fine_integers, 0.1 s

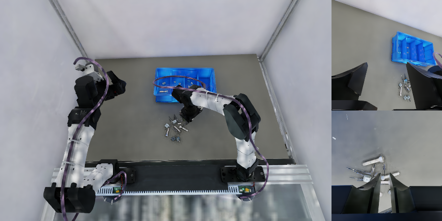R 276 -60 41, 10 -14 -99, -75 -66 1, 18. L 332 267 300, 92 -14 -37, 2 -92 39, 84. Camera -149 21 952, 47 3 -88, -1 -100 -4
27576,-6018,4116,27796,-12590,2289,1751,33244,26722,30043,23370,3383,15311,8435

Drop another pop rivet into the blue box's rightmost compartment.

28025,-5917,1939,27787,-12388,2329,1820,33244,26736,30046,23362,3386,15325,8440
